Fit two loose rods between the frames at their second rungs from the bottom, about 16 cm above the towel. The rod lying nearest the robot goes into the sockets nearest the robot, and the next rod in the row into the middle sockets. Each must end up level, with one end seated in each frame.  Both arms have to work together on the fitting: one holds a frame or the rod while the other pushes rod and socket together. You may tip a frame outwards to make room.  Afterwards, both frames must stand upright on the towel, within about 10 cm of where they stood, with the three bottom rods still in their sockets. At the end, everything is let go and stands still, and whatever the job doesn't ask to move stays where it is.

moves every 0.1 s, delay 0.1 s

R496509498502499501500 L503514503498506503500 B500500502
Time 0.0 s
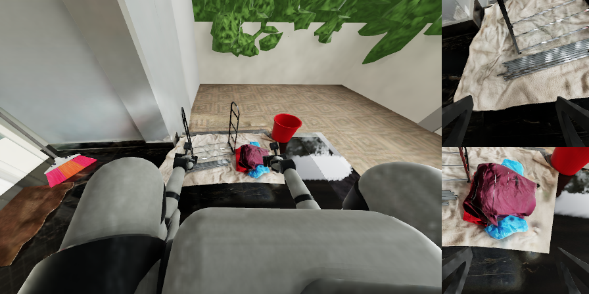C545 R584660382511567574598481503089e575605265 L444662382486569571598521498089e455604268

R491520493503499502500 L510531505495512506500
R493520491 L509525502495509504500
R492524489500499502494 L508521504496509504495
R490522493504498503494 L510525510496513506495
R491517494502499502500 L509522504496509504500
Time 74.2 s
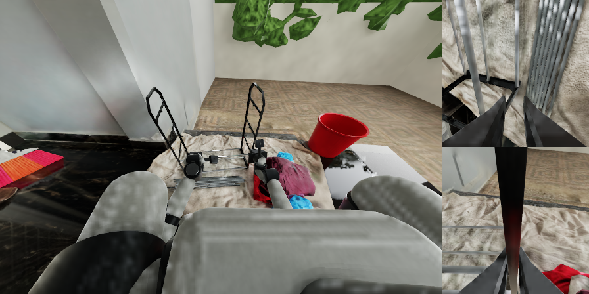C546 R548640383488533594599499514011e560612253 L467648353494593535511536407019e449608248

L489528476491501498500e486496490
L489526481492501498500e485495494
L486528486493501499500
L484531490493500500500
L483533490493500500500
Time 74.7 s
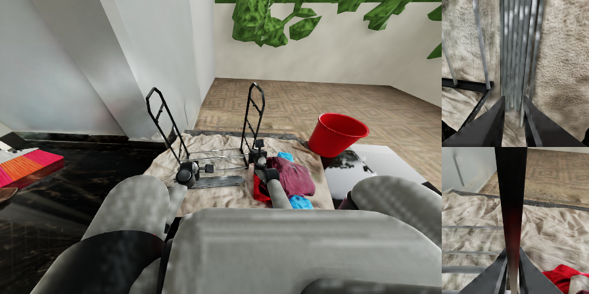C546 R548640383488533594599499514011e560612253 L461661344497598521511521403019e444606245

L485532492494501499500
L485531493494501499500
L487529493494501500500
L490523498497500500500
L493518501e497499507
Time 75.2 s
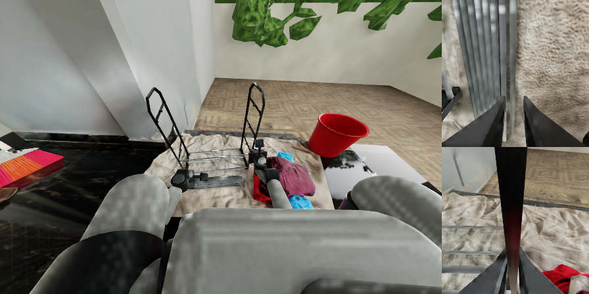C546 R548640383488533594599499514011e560612253 L455675340499599510509510401019e443606246

L496516501499500500500e497499507
L497513501
L500511501
L502510501
L504509502
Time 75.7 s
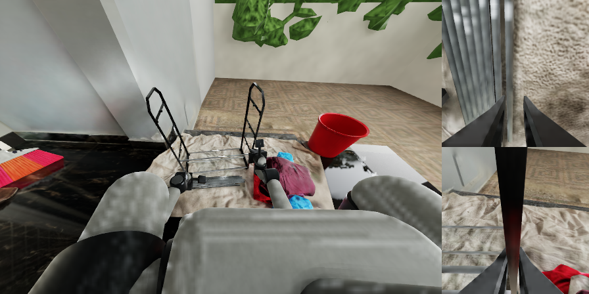C546 R548640383488533594599499514011e560612253 L451682339497600509510509401019e443605248

L504509503
L504509503
L504509502
L505506502
L504503502
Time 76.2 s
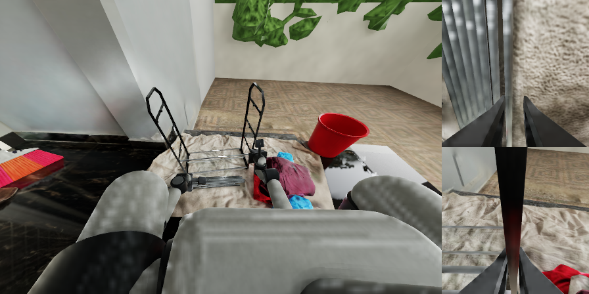C546 R548640383488533594599499514011e560612253 L451685339498600508510508401019e443605249

L503501502
L503501502
L503501502
L503502502
L503502502
L503502501
L502502500
L502502500
L502502501
L502502501
L502502500
L502502500
L502502500
L502502501
L502502501
L502502500
L502502500
L502502500
L501502500
L502502500
L501502500
L501502500
L501502500
L502505501
L503507501499501499500
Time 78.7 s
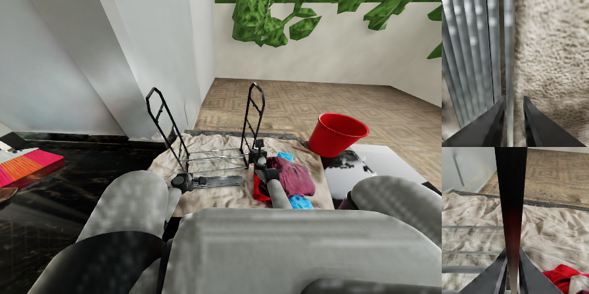C546 R548641383488533594599499514011e560612253 L452685340498600509510509401019e444605250

L503506501
L501504503
L502506503501501500500
L502507501
L501506501
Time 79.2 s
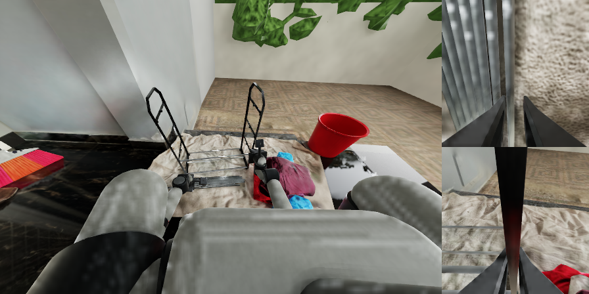C546 R548641383488533594599499514011e560612253 L453688340499600509508509401019e445606251

L501505502
L501506501
L501506501
L500506501
L500500500
